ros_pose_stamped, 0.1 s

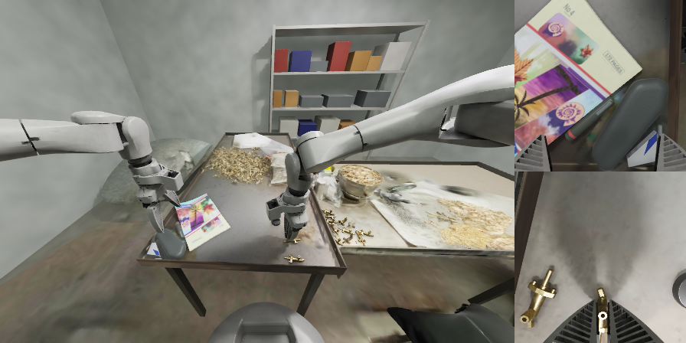R 400 -93 33, 0 0 -100, 97 23 0, 10. L 434 366 121, 0 0 -100, -100 6 0, 110. Base. Camera 49 25 573, 84 0 -54, 0 -100 -1
right_pose: {position: {x: 0.4003, y: -0.0931, z: 0.0334}, orientation: {x: -0.622, y: -0.783, z: -0.002, w: 0.001}}
right_gripper: {position: 0.0095}
left_pose: {position: {x: 0.4337, y: 0.3660, z: 0.1213}, orientation: {x: 0.687, y: -0.727, z: 0.001, w: 0.001}}
left_gripper: {position: 0.1099}
base: {forward: 0.0000, left: 0.0000, turn_left: 0.000}

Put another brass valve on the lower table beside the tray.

right_pose: {position: {x: 0.3994, y: -0.0956, z: 0.0325}, orientation: {x: -0.622, y: -0.783, z: 0.001, w: -0.001}}
right_gripper: {position: 0.0000}
left_pose: {position: {x: 0.4335, y: 0.3660, z: 0.1213}, orientation: {x: 0.687, y: -0.727, z: 0.001, w: 0.001}}
left_gripper: {position: 0.1096}
